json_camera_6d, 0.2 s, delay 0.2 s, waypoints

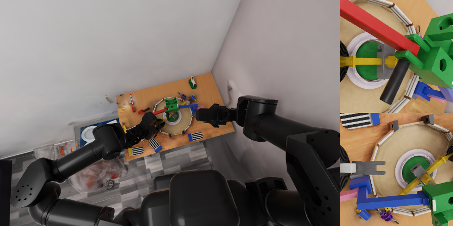R 169 17 790, -31 6 95, 1 -100 7, 12. L -46 54 865, 54 -23 81, 68 69 -25, 10. Camera 908, -1 -31 -95
{"right": {"position": [0.169, 0.017, 0.790], "rotation": [-0.952, -0.026, -0.305, 0.006, -0.998, 0.067], "gripper": 0.012}, "left": {"position": [-0.046, 0.054, 0.865], "rotation": [0.504, -0.684, -0.528, 0.676, 0.693, -0.252], "gripper": 0.010}}

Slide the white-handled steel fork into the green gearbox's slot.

{"right": {"position": [0.170, 0.018, 0.789], "rotation": [-0.951, -0.028, -0.307, 0.008, -0.998, 0.065], "gripper": 0.000}, "left": {"position": [-0.046, 0.052, 0.860], "rotation": [0.506, -0.682, -0.529, 0.674, 0.695, -0.251], "gripper": 0.000}}
